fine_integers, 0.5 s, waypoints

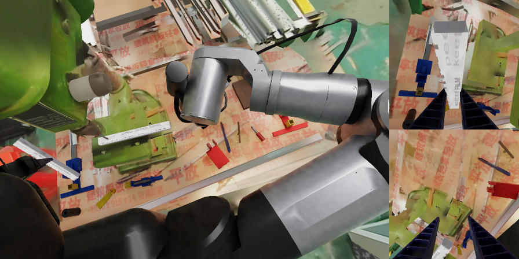R 317 -246 257, 30 8 -95, -88 -37 -31, 52. L 335 243 234, 46 -22 -86, 13 -94 31, 24. Camera 74 -247 843, 31 1 -95, -31 -94 -11
31660,-24646,25738,-24020,16034,-2976,5167,33483,24259,23379,27758,2878,6530,2384

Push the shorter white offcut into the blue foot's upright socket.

31470,-15413,28411,-20465,20327,2005,5156,33624,29948,20103,26901,906,12423,0
